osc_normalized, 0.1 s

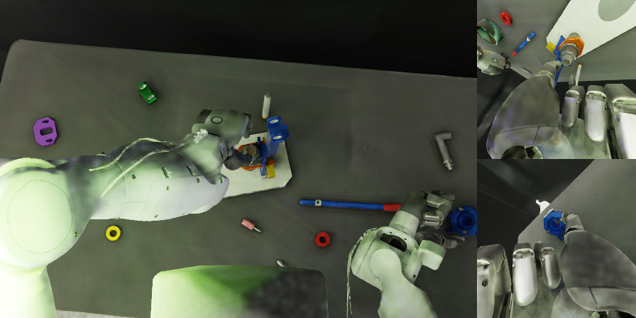R 342 -434 78, 6 -99 -14, -100 -6 1, 72, tips -60 -48 202, -59 -133 201, -29 -73 101, -9 -77 96, 10 -85 87. L 474 -12 138, 2 -24 -97, 100 7 0, 32, tips -46 75 196, -45 116 195, -23 80 98, -2 81 92, 15 86 84. Camera 175 2 1053, 28 0 -96, 0 -100 0

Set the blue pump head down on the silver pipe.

[-0.004, 0.003, -0.001, 0.000, 0.000, 0.000, -0.59, 0.000, 0.000, 0.000, 0.000, 0.000, 0.000, 0.000, 0.000, 0.000, 0.000, 0.000, 0.000, 0.000, 0.000, 0.000, 0.000, 0.000, 0.000, 0.000, 0.000, 0.000, 0.26, 0.000, 0.000, 0.000, 0.000, 0.000, 0.000, 0.000, 0.000, 0.000, 0.000, 0.000, 0.000, 0.000, 0.000, 0.000]
